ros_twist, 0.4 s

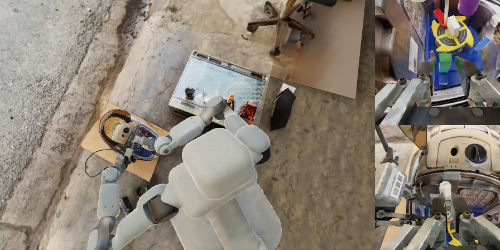R 393 264 258, 51 51 -70, 71 -70 1, 8. L 370 289 157, 40 -54 -74, -79 -61 2, 27. Camera 23 89 1531, 23 -13 -96, -49 -87 0

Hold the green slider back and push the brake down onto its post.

right_twist: {linear: {x: -0.001, y: 0.003, z: -0.125}, angular: {x: 0.01, y: 0.02, z: -0.15}}
right_gripper: {position: 0.000}
left_twist: {linear: {x: 0.000, y: 0.000, z: 0.000}, angular: {x: 0.00, y: 0.00, z: 0.00}}
left_gripper: {position: 0.005}
